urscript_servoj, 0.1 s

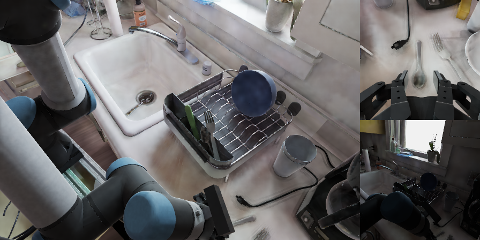R joints -279 -69 121 -161 -60 -58, 169 -587 79, 46 -34 -82, -59 -81 0, 42. Camera 5 -588 683, 47 39 -79, 64 -77 0
servoj([-4.8685, -1.1959, 2.1151, -2.8038, -1.0426, -1.0085])
rq_move(130)

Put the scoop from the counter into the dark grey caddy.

servoj([-4.8575, -1.0996, 2.1261, -2.9120, -1.0454, -0.9980])
rq_move(129)
